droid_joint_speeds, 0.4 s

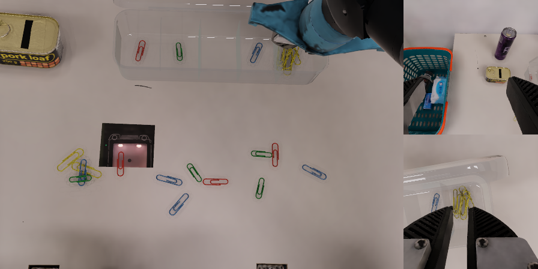R joints 18 95 -63 -9 44 34, 361 -191 69, 33 1 -94, -15 -99 -6, 16. L joints -1 42 -69 0 68 0, 213 290 338, 80 0 -60, 1 -100 2, 94. Camera 7 -11 699, 34 -7 -94, -1 -100 7

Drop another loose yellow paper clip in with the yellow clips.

[0.00, -0.20, -0.14, 0.13, 0.45, 0.17, 0.78, 0.00, 0.00, 0.00, 0.00, 0.00, 0.00, 0.00]
